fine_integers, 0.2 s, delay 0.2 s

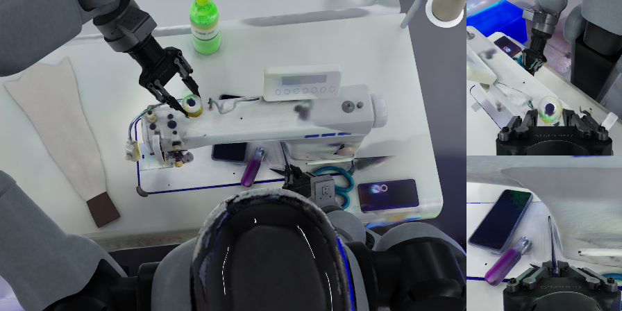R 271 -126 30, 65 15 -74, 10 -99 -11, 9. L 357 73 273, -44 -44 -78, -69 72 -2, 38. Camera -5 31 1259, 25 -3 -97, -10 -99 0
27132,-12593,3022,-28114,-865,-10582,878,35681,7310,27303,9247,-23296,3487,3751

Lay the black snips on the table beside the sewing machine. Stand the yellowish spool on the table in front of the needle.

26869,-12515,3780,-28063,-877,-10623,0,35678,7319,28560,9230,-23321,3467,0
